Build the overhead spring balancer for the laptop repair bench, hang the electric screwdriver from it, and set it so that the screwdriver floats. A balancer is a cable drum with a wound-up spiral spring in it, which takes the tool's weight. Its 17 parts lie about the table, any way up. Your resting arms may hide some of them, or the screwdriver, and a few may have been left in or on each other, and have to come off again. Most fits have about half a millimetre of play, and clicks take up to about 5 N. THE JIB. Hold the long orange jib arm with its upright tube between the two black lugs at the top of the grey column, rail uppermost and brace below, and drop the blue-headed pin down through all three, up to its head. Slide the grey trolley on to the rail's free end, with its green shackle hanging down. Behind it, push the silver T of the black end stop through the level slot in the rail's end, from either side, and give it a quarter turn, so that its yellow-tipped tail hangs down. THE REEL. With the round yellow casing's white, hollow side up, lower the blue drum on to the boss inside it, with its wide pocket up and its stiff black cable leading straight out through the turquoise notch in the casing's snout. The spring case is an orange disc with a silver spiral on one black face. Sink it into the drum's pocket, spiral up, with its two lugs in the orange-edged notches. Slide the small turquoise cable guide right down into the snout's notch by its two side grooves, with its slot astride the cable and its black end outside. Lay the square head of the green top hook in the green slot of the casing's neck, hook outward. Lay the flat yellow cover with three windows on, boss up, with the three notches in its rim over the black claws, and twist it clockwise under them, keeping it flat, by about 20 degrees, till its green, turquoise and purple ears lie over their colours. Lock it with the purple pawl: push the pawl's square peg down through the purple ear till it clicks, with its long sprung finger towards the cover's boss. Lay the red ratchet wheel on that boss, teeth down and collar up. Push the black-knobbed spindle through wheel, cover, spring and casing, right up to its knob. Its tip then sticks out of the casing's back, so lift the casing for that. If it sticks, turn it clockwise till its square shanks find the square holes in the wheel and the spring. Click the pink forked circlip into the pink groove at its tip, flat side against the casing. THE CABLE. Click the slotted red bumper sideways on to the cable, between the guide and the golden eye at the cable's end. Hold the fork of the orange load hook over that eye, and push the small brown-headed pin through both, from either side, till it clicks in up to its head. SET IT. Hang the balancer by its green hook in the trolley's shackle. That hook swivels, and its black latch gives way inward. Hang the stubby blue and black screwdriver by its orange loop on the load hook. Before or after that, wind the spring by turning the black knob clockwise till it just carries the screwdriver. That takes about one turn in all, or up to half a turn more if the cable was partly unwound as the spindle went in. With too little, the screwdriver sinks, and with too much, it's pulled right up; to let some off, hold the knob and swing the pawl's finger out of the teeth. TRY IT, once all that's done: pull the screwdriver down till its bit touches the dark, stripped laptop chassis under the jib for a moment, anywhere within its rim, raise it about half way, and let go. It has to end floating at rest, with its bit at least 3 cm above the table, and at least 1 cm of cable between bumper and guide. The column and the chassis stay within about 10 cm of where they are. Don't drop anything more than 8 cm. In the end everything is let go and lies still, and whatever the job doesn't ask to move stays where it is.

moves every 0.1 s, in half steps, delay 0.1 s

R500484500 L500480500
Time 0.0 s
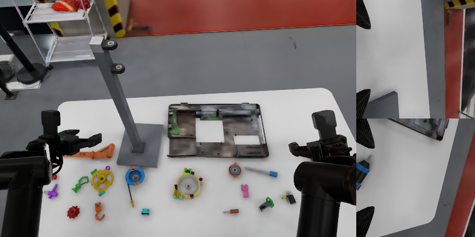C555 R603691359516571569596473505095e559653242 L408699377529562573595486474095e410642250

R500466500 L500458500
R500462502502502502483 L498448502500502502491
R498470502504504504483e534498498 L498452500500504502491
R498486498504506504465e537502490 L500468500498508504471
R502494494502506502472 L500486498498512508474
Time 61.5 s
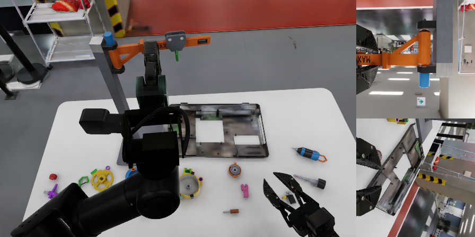C555 R562682320463528589586475544031e573646179 L481589364494498600501400498020e430635269

R585556438481530523500e478478459
R575548441485526519500e480480465
R563540447487524515500e483482471
R548534456489518512500e485486475
R534524466492512508500e489490483
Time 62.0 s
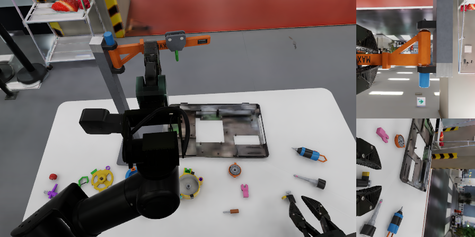C555 R581693307479534592597496523031e568642170 L481589364494498600501400498020e430635269

R519516479496508506500e492494490
R507508488e496496494
R502506494
R500506496
R500504496
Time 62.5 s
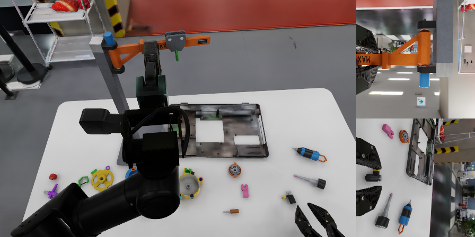C555 R584695304482536592598500519031e568640169 L481589364494498600501400498020e430635269

R500504498
R500504498
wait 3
R498526502
R496550504500504500500
R496536506e530500507
R493526514e548498510
R493530516
R491532518
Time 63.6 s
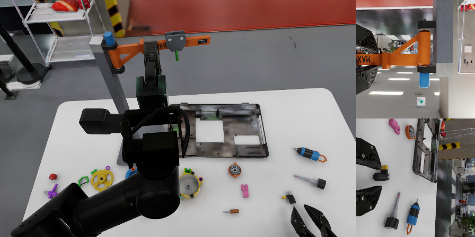C555 R584704305485536592599500516031e572641171 L481589364494498600501400498020e430635269

R495518518e535500516
R497510518e547494514
R493508516
R493506518
R495504518e527498513
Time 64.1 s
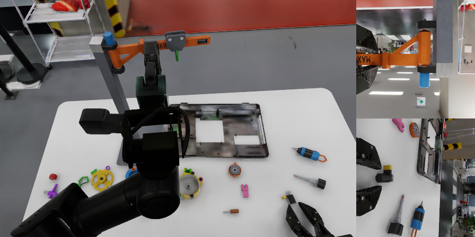C555 R583708309484536592599500517031e578642175 L481589364494498600501400498020e430635269

R497502516e533496512
R495502514
R495504514
R498502510500502500470
R500498506500502500470e512498505
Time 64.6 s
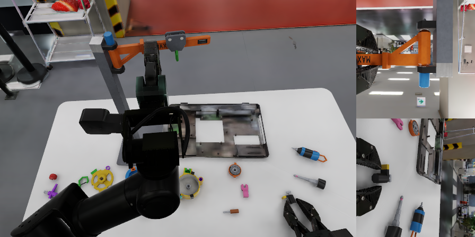C555 R582710312485536592599500516027e582643178 L481589364494498600501400498020e430635269

R498498502500498500479e512496503
R496498500500498498484
R500498500500500498484
R498498500500500500484
hold
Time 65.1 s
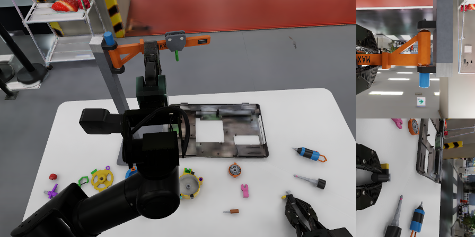C555 R582710312485536592599500516018e583642178 L481589364494498600501400498020e430635269

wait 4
R500480500
R500460500
R502438502
R502432500
R502436500e525472481
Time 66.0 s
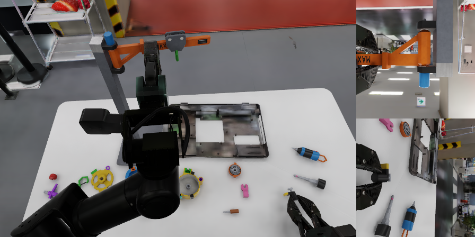C555 R582701312485536592599501516018e584640175 L481589364494498600501400498020e430635269

R502446498e523474483
R500470498
R500490498
hold
hold
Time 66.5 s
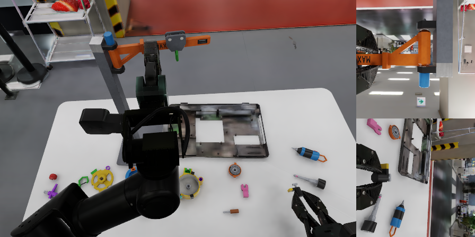C555 R582692312485536592599500516018e588636172 L481589364494498600501400498020e430635269

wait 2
R498498502500498498490e502500502
R492496508502496496490e502502504
R479490513504492494490e502506510
R465486520506488492490e501510514
R455480526508484490490e501514518
R444474531511480488490e503516524
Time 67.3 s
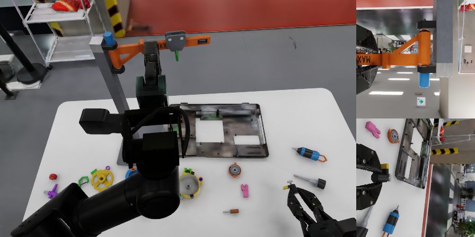C555 R577690315481534592597495522018e588637174 L481589364494498600501400498020e430635269

R436468535513478485490e503518528
R428464537515474481490e502518532
R420460538517472479490e504520536
R416458538517472477490e504520540
R408456536519468473490e504522542
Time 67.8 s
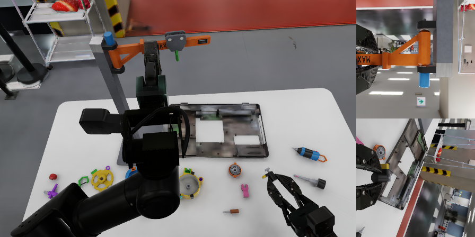C555 R560683323466528590588476541018e589641181 L481589364494498600501400498020e430635269

R404454534521468471490e504522546
R404454532521468469490e504520550
R403454527522466465490e506518552
R405454526526466461490e505518556
R407456522528468459490e505516558
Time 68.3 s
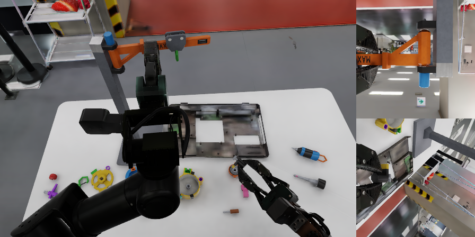C555 R536673330449526582561444556018e590646193 L481589364494498600501400498020e430635269

R411460518528468457490e505514560
R415460518528470453490e505510562
R425462520530472451490e505508564
R433460519532474449490e505506566
R443464521533478447490e507502564
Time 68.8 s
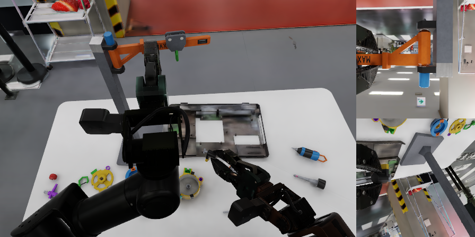C555 R515665334440531573515414549018e591649208 L481589364494498600501400498020e430635269

R449462522535480448490e507498566
R459460526535484448490e507496564
R469458529537488448490e507492564
R477452531539490448490e507490562
R484450533539492448490e507486562
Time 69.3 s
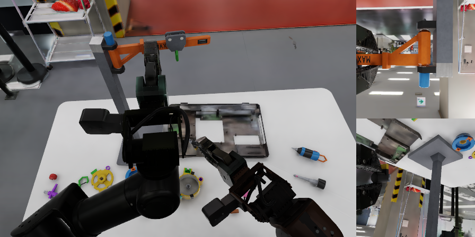C555 R506656340446537576465409520018e593648223 L481589364494498600501400498020e430635269

R492442536541496448490e505484560
R498434536542500450490e505482558
R500428534542504454490e505480556
R504422534542506456490e505478554
R507414530542506458490e506476552
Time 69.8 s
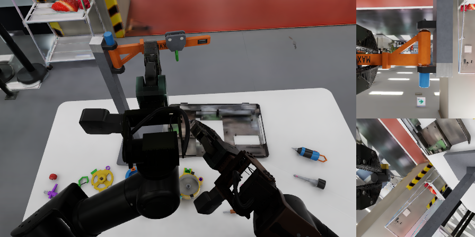C555 R505642349462529588427433491018e594644237 L481589364494498600501400498020e430635269

R509410526542508462490e506474548
R509406520542510466490e506474544
R507406512542512468490e506474542
R508406508541512470490e506474538
R506410502539510474490e506474534
